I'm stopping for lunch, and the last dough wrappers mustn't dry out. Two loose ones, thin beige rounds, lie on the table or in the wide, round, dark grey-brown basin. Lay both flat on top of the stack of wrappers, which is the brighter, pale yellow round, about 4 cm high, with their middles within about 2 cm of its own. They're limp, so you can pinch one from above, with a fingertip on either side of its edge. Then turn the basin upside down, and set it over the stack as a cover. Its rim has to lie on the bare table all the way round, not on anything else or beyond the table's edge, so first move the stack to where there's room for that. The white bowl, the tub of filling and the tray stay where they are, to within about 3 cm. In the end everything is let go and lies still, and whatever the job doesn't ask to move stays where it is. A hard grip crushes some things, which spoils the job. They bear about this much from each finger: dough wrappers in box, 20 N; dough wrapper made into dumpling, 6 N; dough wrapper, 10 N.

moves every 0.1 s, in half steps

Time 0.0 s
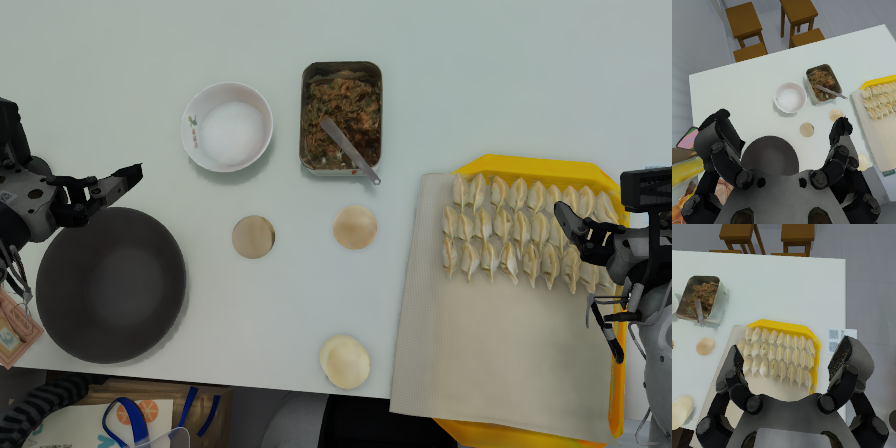C579 R568662286490556583599503510121e579659163 L427629295528557577594500467121e394637183

L528530474492506505500
L556562448483512513500
L569578433479516515494e468472468
L569578433477516514494e458460475
L567580432477518516493
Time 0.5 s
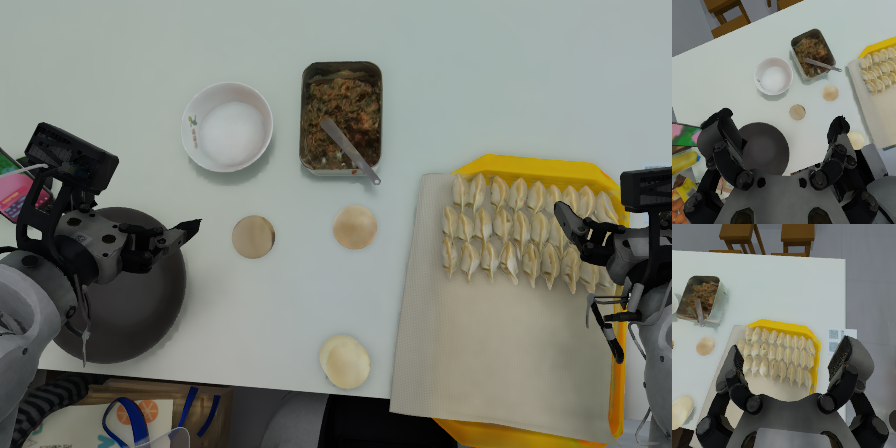C579 R568662286490556583599503510121e579659163 L441644282528571565590504457115e390632179

L569578433479518515500
L569576433479516515495e473468512
L571576431477516514500e472464528
L569574433479518517495
L571572433479518515500
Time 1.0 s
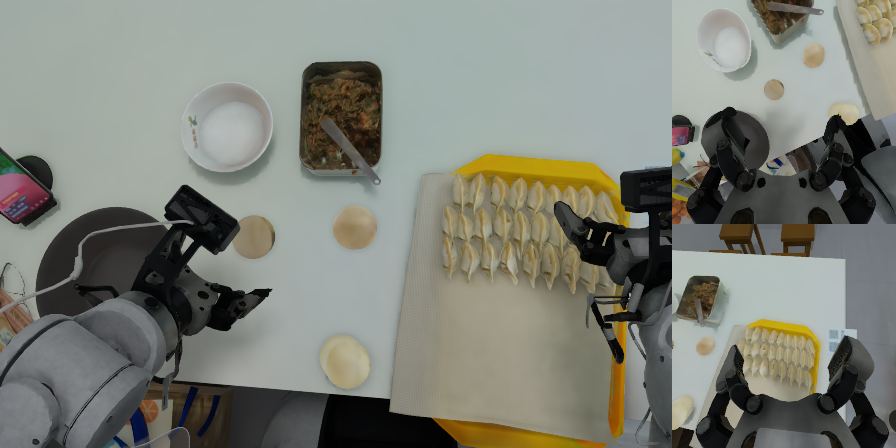C579 R568662286490556583599503510121e579659163 L457664265525586546582506444108e387629183

L573572435479518513495e513508547
L573572435479516513500e518508553
L565574436479516515495
L571572435479518513500
L571572435479516513495e544524555
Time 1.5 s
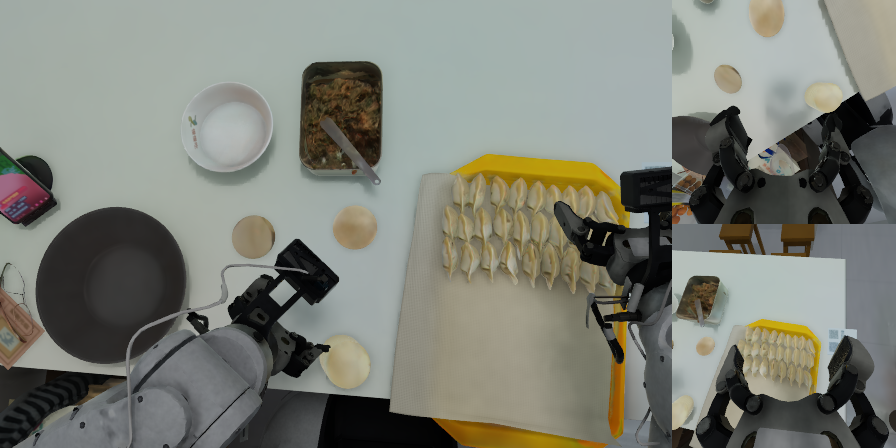C579 R568662286490556583599503510121e579659163 L475683248519595525573504432101e395635195

L571572435479516513500e536502581
L556564446483516515495
L549554455485514513500
L536538468489508507500
L523526480494506506500
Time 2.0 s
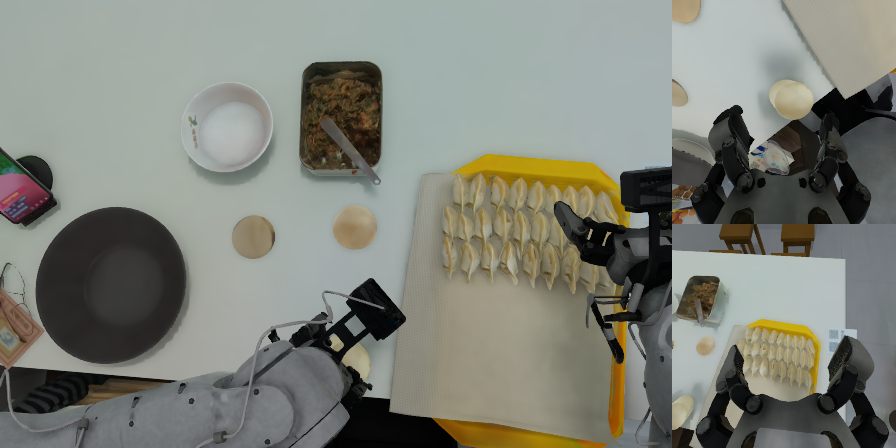C579 R568662286490556583599503510121e579659163 L487696236512599510565500424096e404636208

L511514489e510490527
L502504496e501488520
L498500506
hold
hold
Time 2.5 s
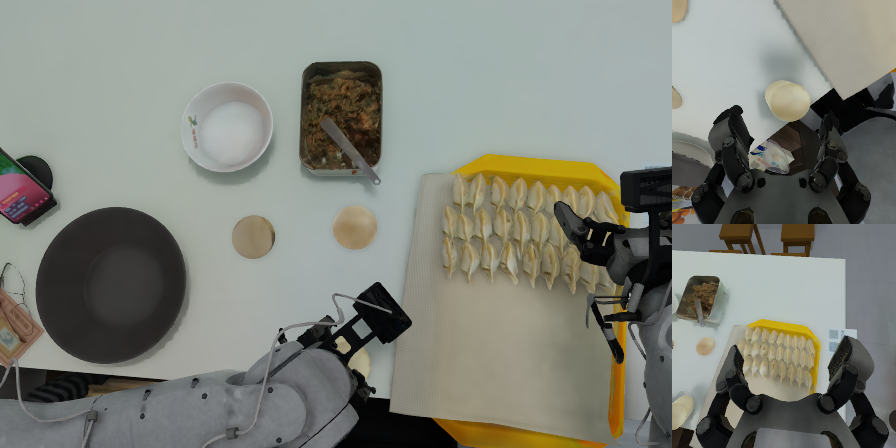C579 R568662286490556583599503510121e579659163 L488698235511599509564500424096e405635211

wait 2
L498520498
L496536496
L493542491
L494530494e495484518
L496524496e496480526
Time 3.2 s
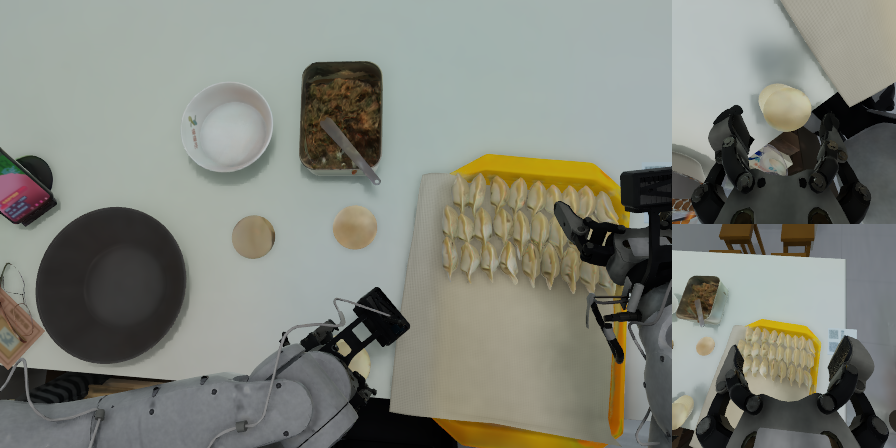C579 R568662286490556583599503510121e579659163 L488705234512599509565499424096e405634211

L494518506
L496518502
L498516500
L498516496e501490514
L500514496e501488518
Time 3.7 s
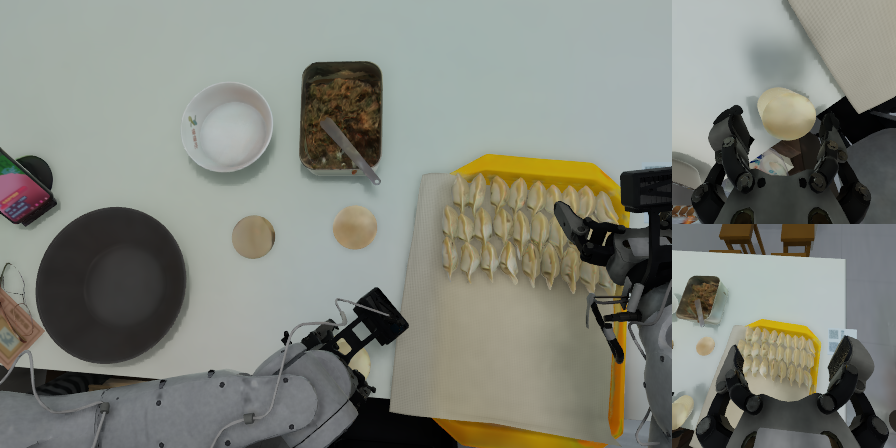C579 R568662286490556583599503510121e579659163 L488709234511599509565500424096e405633214

L496512504
L498510502
L500506498500500500495
L500502498500500500495
L500502498498500500494e502496506
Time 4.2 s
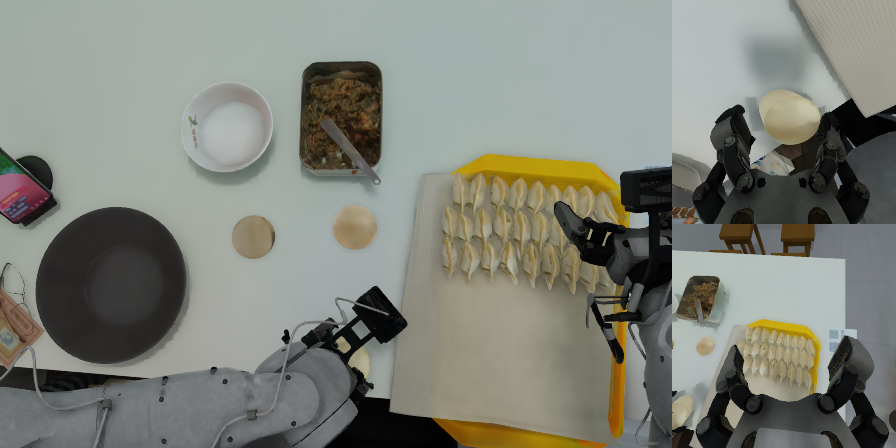C579 R568662286490556583599503510121e579659163 L487710234511599509565500424091e405632215

L500502498498500500494
L500500502502500500494
L500500502500500500494
L500500498500500500494
L500500498500500500494
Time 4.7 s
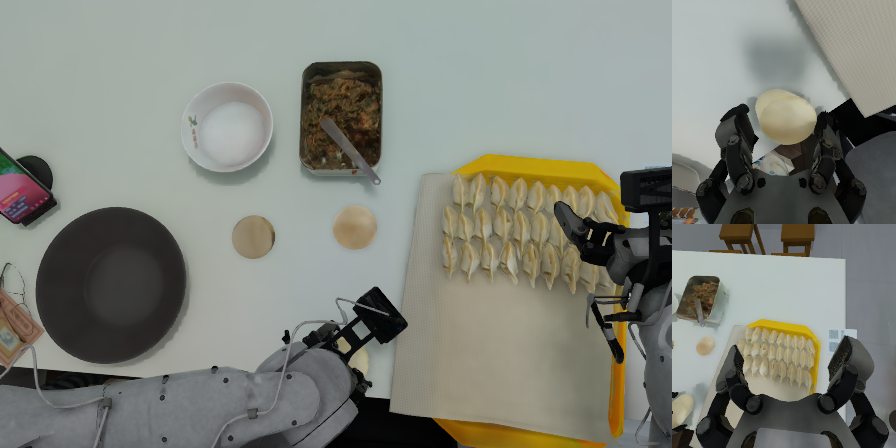C579 R568662286490556583599503510121e579659163 L487710234511599509565500424082e405632215

L500500500500500500494
L500500502500500500494
L500500502500500500494
L500500500500500500494
L500500500500500500494
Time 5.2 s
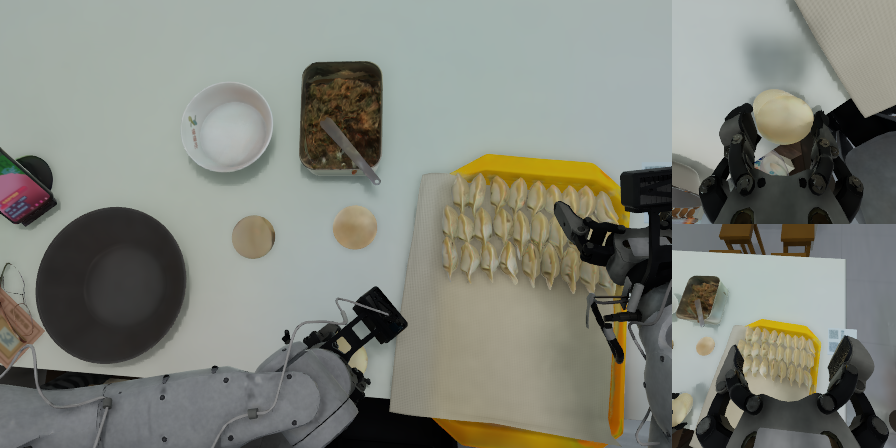C579 R568662286490556583599503510121e579659163 L487710234511599509565500424074e405632215

L500500500500500500494
L500500500500500500494
L500500500500500500494
L500500500500500500495
L500500500500500500507
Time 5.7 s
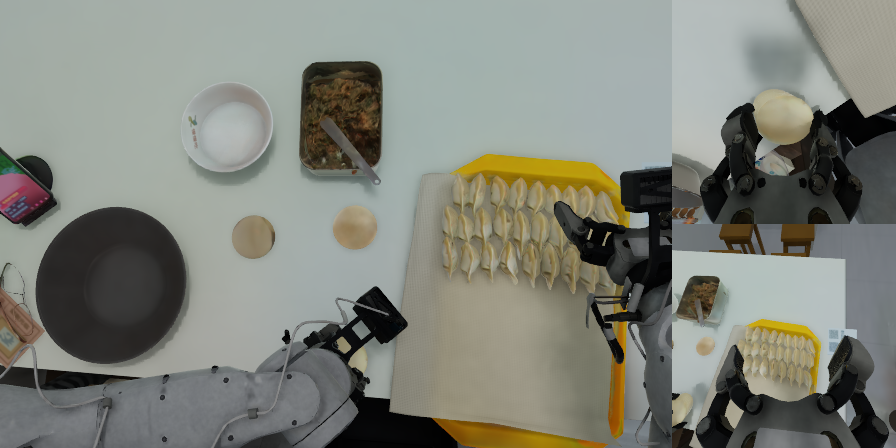C579 R568662286490556583599503510121e579659163 L487710234511599509565500424071e405632215

hold
hold
hold
hold
L489480515
L476460532500502500500
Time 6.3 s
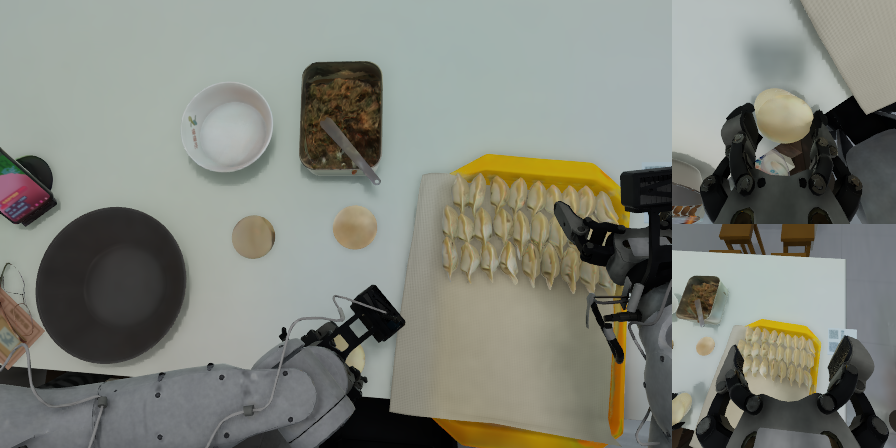C579 R568662286490556583599503510121e579659163 L486708236511599508564499423070e403630216

L468460554502506500500
L464470562502508500500
L471484544502504500507e483466517
L471494546502504500500e485468515
L500500500500500500500
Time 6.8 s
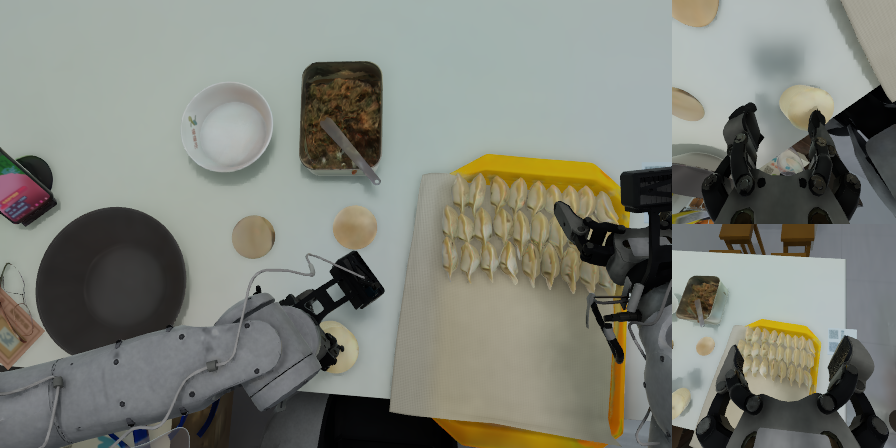C579 R568662286490556583599503510121e579659163 L479703247511599509561500421066e399623219

L500500500500500500507
L505500492496506498500
L496500506
L500500502500500500507
hold
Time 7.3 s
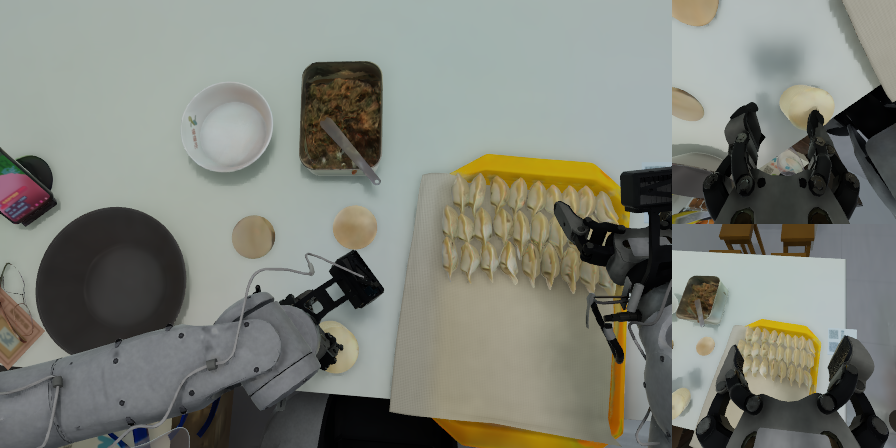C579 R568662286490556583599503510121e579659163 L479703246512599508560499420062e399623219

hold
L500500500500500500507
hold
hold
L500500500500500500507
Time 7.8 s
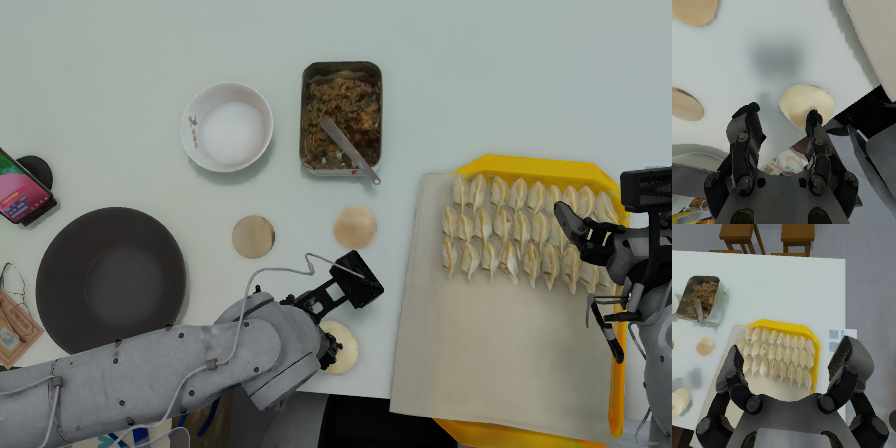C579 R568662286490556583599503510121e579659163 L479703246512599508560499420059e399623219

hold
hold
L500500500500500500507
hold
hold
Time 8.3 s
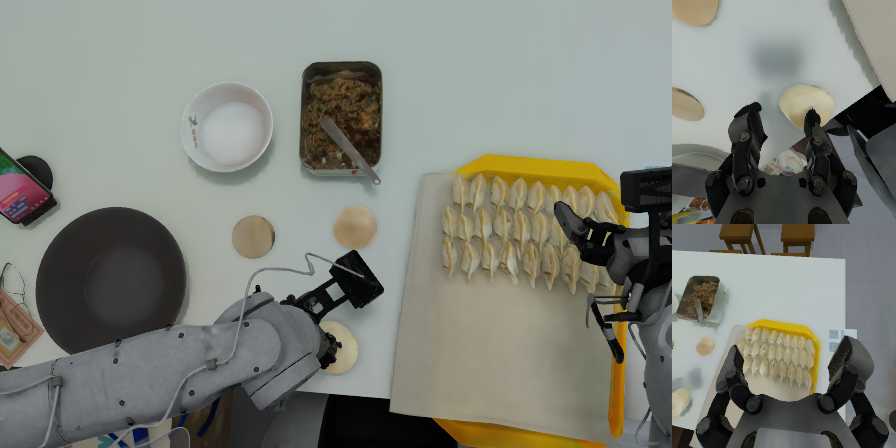C579 R568662286490556583599503510121e579659163 L479703246512599508560499420055e399623219

L500500500500500500507
hold
hold
L500500500500500500507
hold
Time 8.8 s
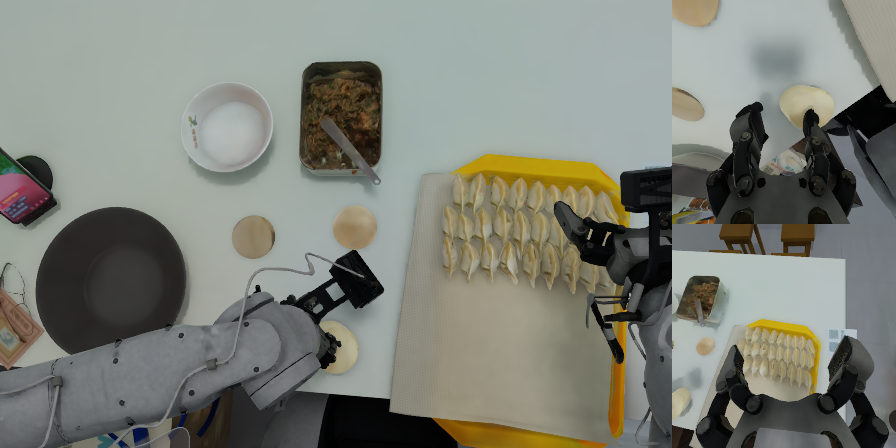C579 R568662286490556583599503510121e579659163 L479703246512599508560499420051e399623219

hold
L500500500500500500507
hold
hold
L500500500500500500507
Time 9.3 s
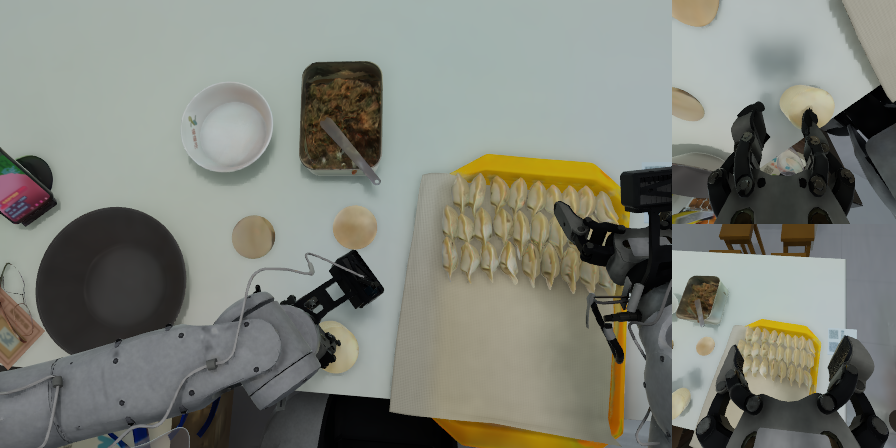C579 R568662286490556583599503510121e579659163 L479703246512599508560499420047e399623219

hold
hold
L500500500500500500507
hold
hold
